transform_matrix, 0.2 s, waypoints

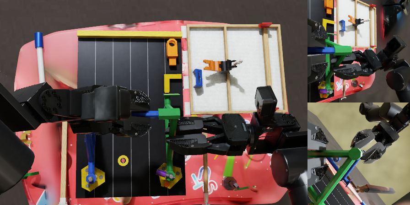R 330 -91 132, 0 100 -1, 79 0 -62, 14. L 371 -28 192, 2 -71 -70, -100 -1 -2, 14. Camera 301 7 858, 14 -8 -99, -1 -100 8
right matrix: 0.618 0.787 -0.005 0.330 0.009 -0.002 1.000 -0.091 0.786 -0.618 -0.008 0.132; gripper: 0.014
left matrix: -0.004 -1.000 0.018 0.371 -0.703 -0.010 -0.711 -0.028 0.711 -0.016 -0.703 0.192; gripper: 0.014

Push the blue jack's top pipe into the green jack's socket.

right matrix: 0.618 0.786 -0.005 0.329 0.010 -0.001 1.000 -0.091 0.786 -0.618 -0.008 0.132; gripper: 0.000
left matrix: -0.003 -1.000 0.018 0.371 -0.704 -0.011 -0.710 -0.031 0.710 -0.015 -0.704 0.192; gripper: 0.000
